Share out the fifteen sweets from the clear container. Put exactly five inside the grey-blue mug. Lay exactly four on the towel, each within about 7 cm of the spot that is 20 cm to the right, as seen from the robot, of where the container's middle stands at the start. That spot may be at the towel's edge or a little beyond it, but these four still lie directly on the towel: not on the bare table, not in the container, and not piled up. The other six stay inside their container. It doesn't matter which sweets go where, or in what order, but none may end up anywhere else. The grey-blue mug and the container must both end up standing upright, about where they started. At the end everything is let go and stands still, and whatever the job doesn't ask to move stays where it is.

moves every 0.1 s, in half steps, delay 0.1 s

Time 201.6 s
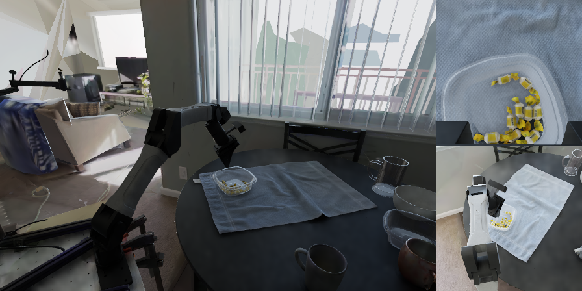C523 R509615465552585500521488403026

R462504492488502499500
R460502494488502499500
R464502492488502499500
R468502490490502499500
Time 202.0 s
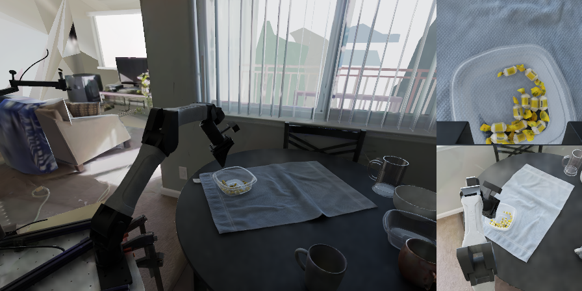C523 R504616468553585499521486403026

R470502490490502499500
R472502491490500499500
R473504489488500499500
R473504487488500499500
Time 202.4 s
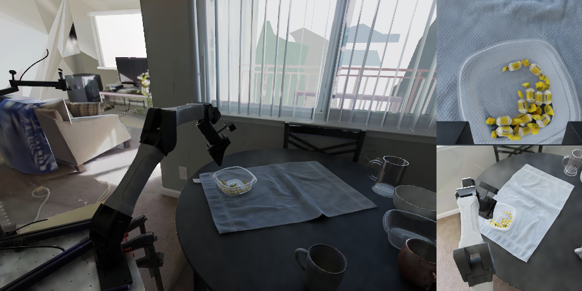C523 R501615469554584500521486403026

R475504487488502499500
R479506485488502499500
R483506481488502501500
R489504481490502501500
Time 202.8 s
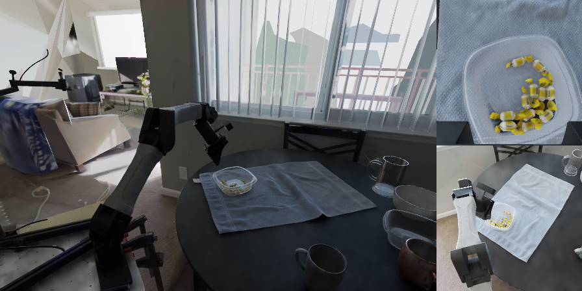C523 R499615470555584499521485403026

R491504480490502501500
R491504482490502499500
R491504482490502499500
R491504484492502500500
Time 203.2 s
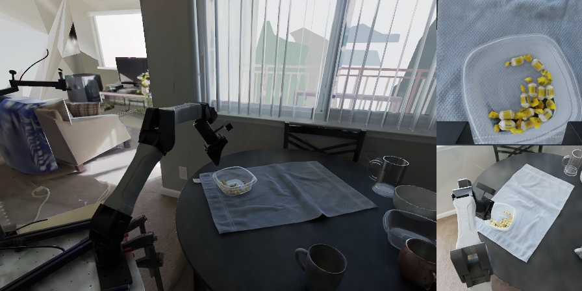C523 R499616470555584498521484403026

R493504488494500502500
R494502492
R498498496
hold
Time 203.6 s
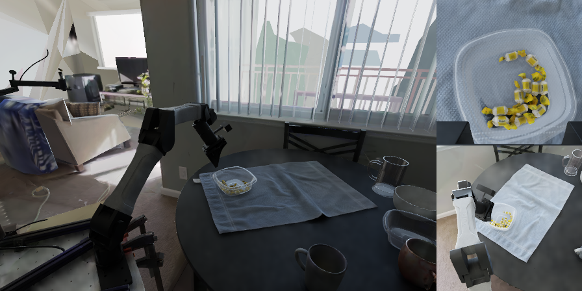C523 R498617468554584495521481404026

R500496502
R502492504
R502490506
R502492504
R502492504
R502492504
R502492504
R524502507504498498500
R546514510506494498500
R567524514508492498500
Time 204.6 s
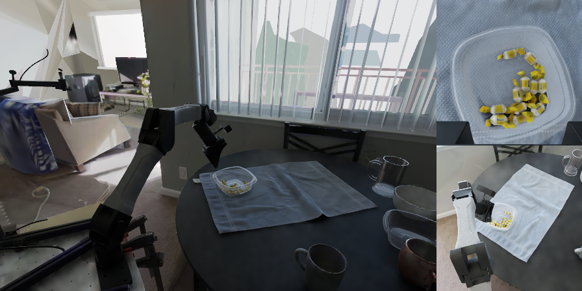C523 R497617467554584494521480404026

R583536518510490499500
R591550513508490498500
R591558515508490498500
R563548515506490500500
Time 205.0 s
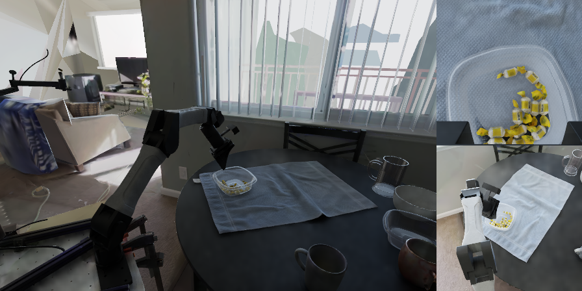C523 R507620467555583498523482404026

R545550518504490502500
R535550518504490504500
R533552516504490504500
R530544510502494502500
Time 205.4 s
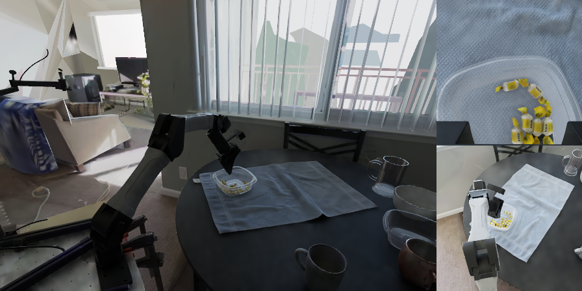C523 R512626468555584499527482405026

R526542505502496504500
R520544503
R516544503500498504500
R516546501498498504500
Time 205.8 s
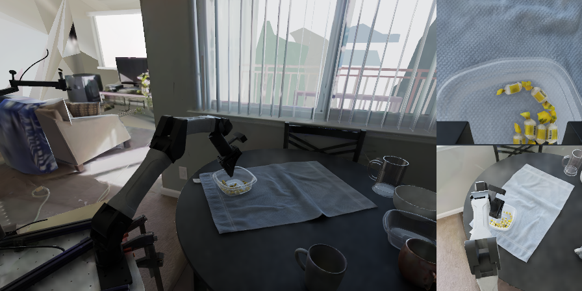C523 R514629468555584500528482406026

R512552497496498506500
R512552497496498506500
R514548497498498506500
R514536499
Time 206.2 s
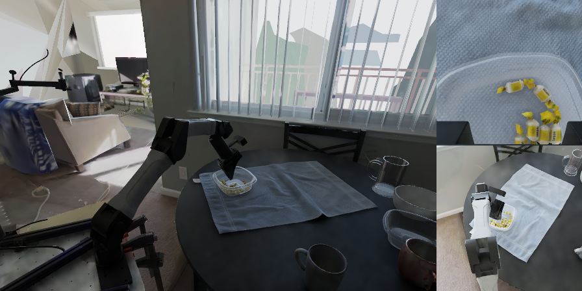C523 R514632468553584498528480406026

R514530501
R516528501
R516528501
R514528501
R514528501
R514524501
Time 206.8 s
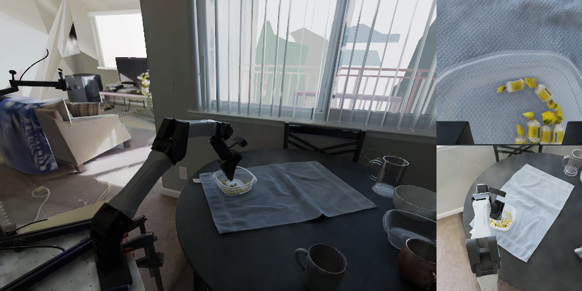C523 R514634468553585498529480406026

R510512503
R506500506
R503490510
R502490508
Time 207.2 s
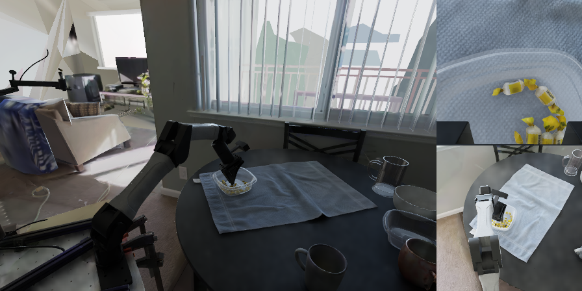C523 R515638467551586498529480406026

R500492504
R496496500
R496498498
R496498498
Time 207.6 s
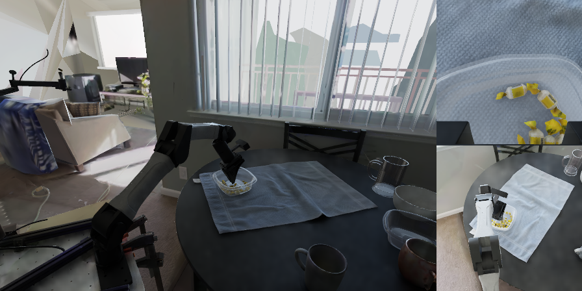C523 R516637468552585499529481406026

R496498500
R496498498
R496498498
R498498498
R498498498
R498498496
R498498496
R498506496498500502500
R496512494
R496518494496500502500
R494522494494500504500
R496520496
R496526494494500504500
R496526494494500504500
R498526494494500504500
R496526494494500504500
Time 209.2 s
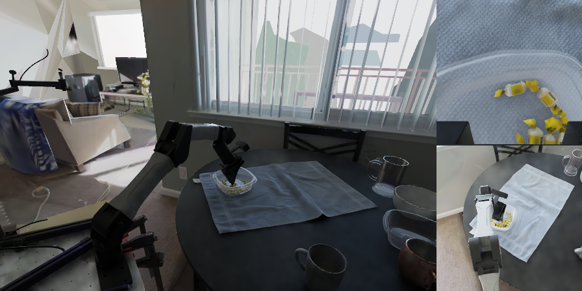C523 R516638467551586498529480406026

R498524494
R498520496
R498520496
R496518494
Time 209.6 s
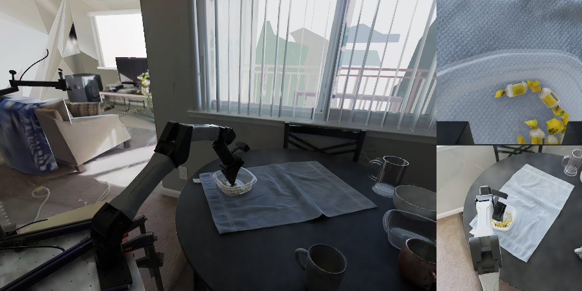C523 R516639467551586498530480406026

R494514492
R494514492
R494514492
R494514494
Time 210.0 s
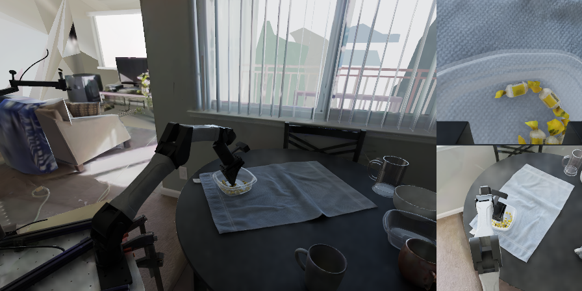C523 R516640467551586497530480407026

R494512494
R496510496
R496508498
hold
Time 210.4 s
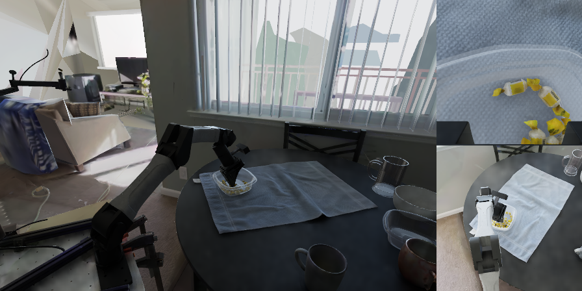C523 R516641467551586496530478407026

R498498500
R498498500
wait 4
R498498500500500500495
R498498500500500500495
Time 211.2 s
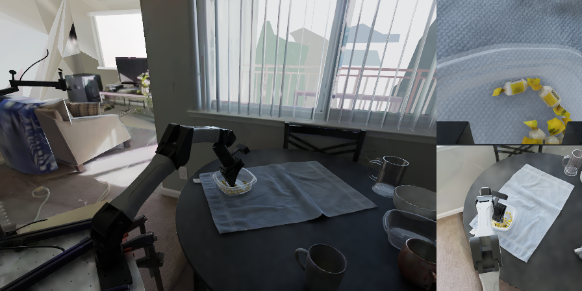C523 R515642467550586496530478407024

R498498500500500500495
R502496498500502498495
R502496500502502498495
R502496498500502498495
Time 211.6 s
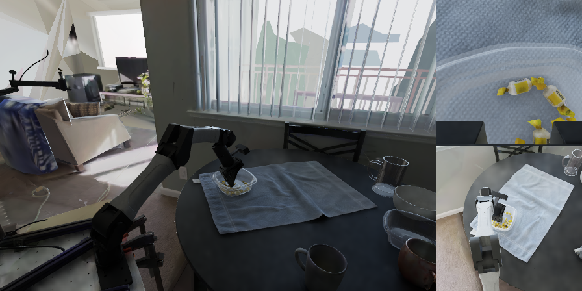C523 R515642467550587496530479407015

R502496500500500498495
R502496500500500498495
R502496498500500498508
R502496498
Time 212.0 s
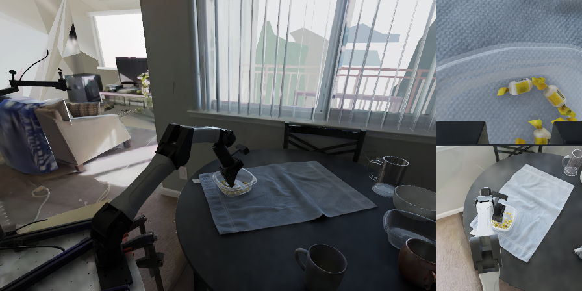C523 R515642467550587496530479407014

R502496498
R502496500
R502496500
R502496500
R502496500
R502496500
R502496500
R502496498
R502496500
R502496500
R502496500
R508450508508502494500
R513404517517502489500
R517358523525500483500
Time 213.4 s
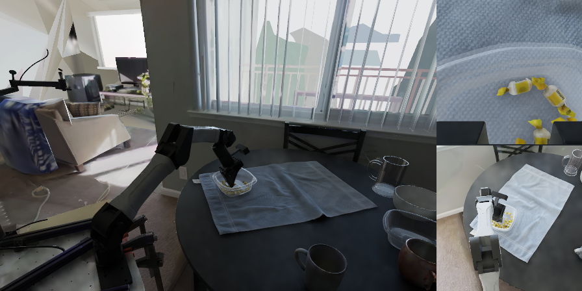C523 R515642467550587496530479407014

R521314529533500478500
R520332531533500478500
R531340516531502480500
R538360494527504483500
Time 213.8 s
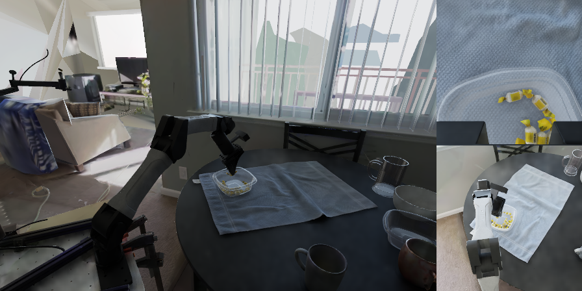C523 R516624468555583504529485405014

R552398471519506489500
R567418451514506493500
R573432438512506497500
R569442436510504501500
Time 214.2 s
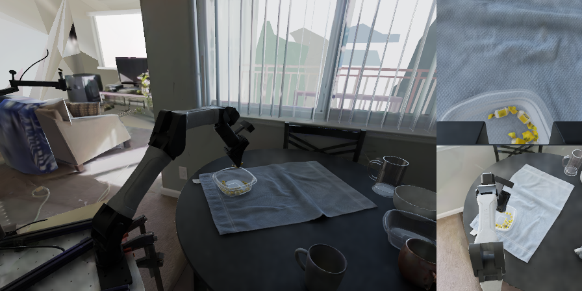C523 R523614463559581505524489404014

R559448437508502502500
R551450443508500502500
R549444446510498501500
R551440447512498499500
